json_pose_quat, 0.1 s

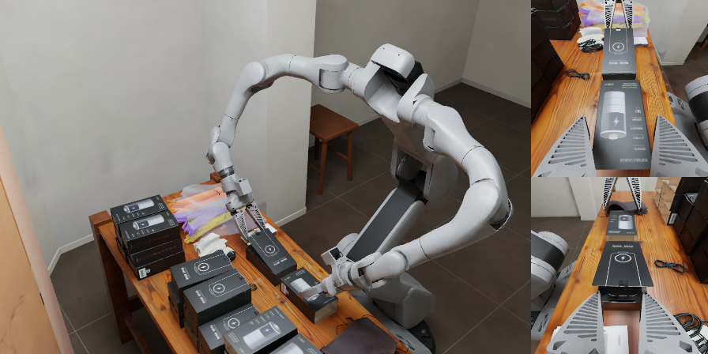R 376 -222 83, -3 70 -71, 100 4 0, 67. L 363 111 96, 2 -66 -75, -100 -4 0, 113. Base. Head 0 49. Camera 1180 1017 1353, -47 -68 -56, -83 56 0
{"right": {"position": [0.376, -0.222, 0.083], "rotation": [0.275, -0.640, -0.667, -0.265], "gripper": 0.067}, "left": {"position": [0.363, 0.111, 0.096], "rotation": [0.246, 0.673, -0.649, 0.256], "gripper": 0.113}, "base": [0.000, 0.000, 0.000], "head": [0.000, 0.857]}

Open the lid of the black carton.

{"right": {"position": [0.375, -0.221, 0.085], "rotation": [0.274, -0.640, -0.667, -0.265], "gripper": 0.066}, "left": {"position": [0.364, 0.111, 0.096], "rotation": [0.246, 0.673, -0.649, 0.255], "gripper": 0.114}, "base": [0.000, 0.000, 0.001], "head": [0.000, 0.855]}
